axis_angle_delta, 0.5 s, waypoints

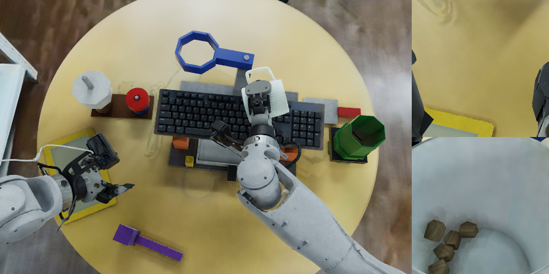R 587 -62 179, 94 3 -35, 31 39 87, 103. L 352 248 150, 50 -50 -71, -71 -71 0, 70. Camera 221 22 918, 31 5 -95, 16 -99 0

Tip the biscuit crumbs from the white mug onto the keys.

right position: -0.2 0.6 0.8; rotation: -0.96 -0.26 -0.06 8.8; gripper: 6.3
left gripper: 7.0
